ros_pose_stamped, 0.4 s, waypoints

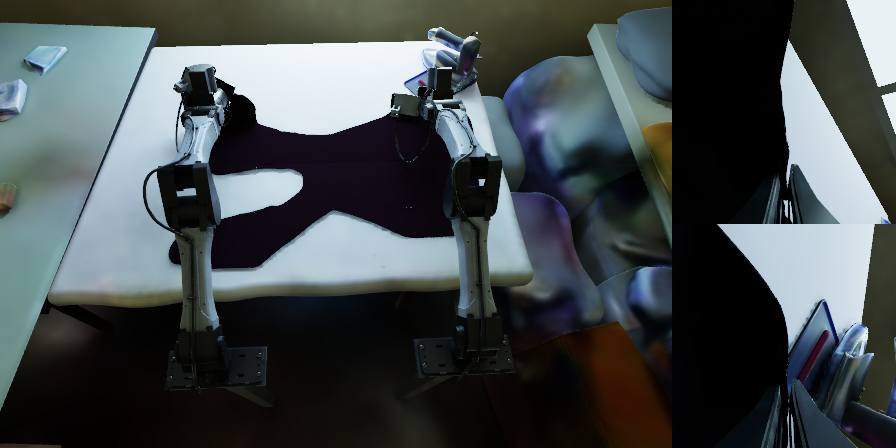R 701 -267 67, 76 2 -64, 64 -7 76, 8. L 728 293 120, 90 -2 -44, 37 -52 77, 8. Camera -148 29 908, 48 -3 -88, -5 -100 1
right_pose: {position: {x: 0.7008, y: -0.2672, z: 0.0670}, orientation: {x: 0.661, y: 0.621, z: 0.314, w: 0.282}}
right_gripper: {position: 0.0084}
left_pose: {position: {x: 0.7278, y: 0.2931, z: 0.1205}, orientation: {x: 0.744, y: 0.411, z: 0.455, w: 0.266}}
left_gripper: {position: 0.0084}

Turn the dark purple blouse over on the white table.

right_pose: {position: {x: 0.7013, y: -0.2662, z: 0.0404}, orientation: {x: 0.663, y: 0.622, z: 0.311, w: 0.278}}
right_gripper: {position: 0.0262}
left_pose: {position: {x: 0.7302, y: 0.2924, z: 0.0927}, orientation: {x: 0.748, y: 0.409, z: 0.448, w: 0.272}}
left_gripper: {position: 0.0263}
